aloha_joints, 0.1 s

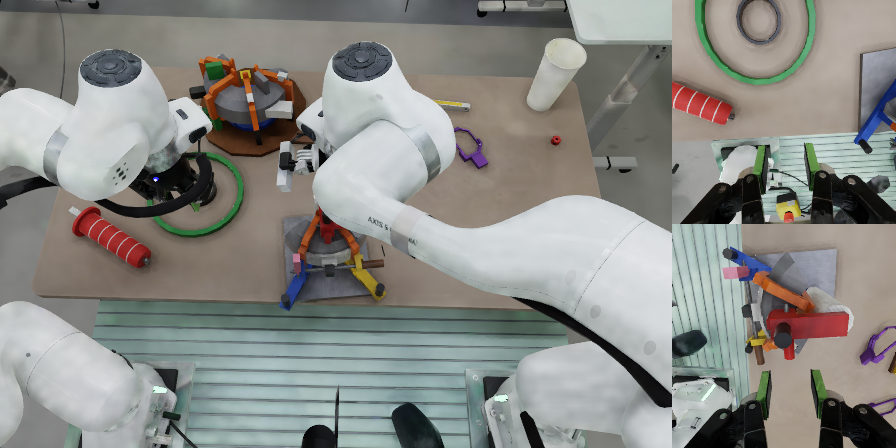R joints 11 -22 38 -124 14 107 -51, 273 -27 235, 0 0 -100, 99 11 0, 37. L joints -29 -45 2 -150 2 106 -25, 282 264 207, 0 0 -100, 0 -100 0, 40. Camera -150 0 1036, 44 0 -90, 2 -100 1
[-0.504, -0.790, 0.030, -2.621, 0.036, 1.847, -0.444, 0.49, 0.190, -0.381, 0.668, -2.167, 0.244, 1.861, -0.893, 0.46]

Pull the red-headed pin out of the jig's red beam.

[-0.504, -0.790, 0.030, -2.621, 0.036, 1.846, -0.443, 0.49, 0.190, -0.376, 0.679, -2.218, 0.249, 1.916, -0.903, 0.46]
